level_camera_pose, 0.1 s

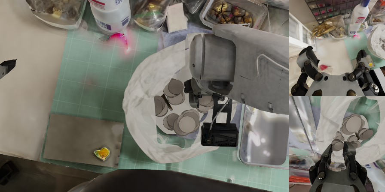R 130 960 170, 2 100 -10, -100 2 2, 34. L -290 797 234, 35 56 75, 90 0 -43, 120. Camera 1030, 0 98 18, 100 0 0
R533740293502600490400502502034 L427699309535556575590500457120

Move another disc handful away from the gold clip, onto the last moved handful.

R533744292502599490400503503028
